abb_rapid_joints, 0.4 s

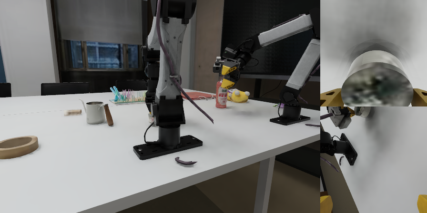R joints 25 71 52 -46 -51 8, 183 -80 178, -9 82 -57, 44 -48 -76, 78. L joints -14 80 48 -58 0 103, 208 259 52, 0 0 -100, -89 46 0, 59. Camera -404 538 219, 88 -43 -21, -44 -90 0
T_ROB_R: MoveAbsJ [24.9,71.4,52.3,-45.8,-50.6,8.1], vmax, fine, tool0;
T_ROB_R: g_MoveTo 77.8;
T_ROB_L: MoveAbsJ [-14.4,80.1,47.6,-57.8,0.3,103.2], vmax, fine, tool0;
T_ROB_L: g_MoveTo 59.2;

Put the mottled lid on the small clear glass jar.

T_ROB_R: MoveAbsJ [24.7,72.0,53.3,-46.1,-50.7,6.1], vmax, fine, tool0;
T_ROB_R: g_MoveTo 78.5;
T_ROB_L: MoveAbsJ [-13.9,81.0,44.7,-54.1,0.2,100.1], vmax, fine, tool0;
T_ROB_L: g_MoveTo 48.4;
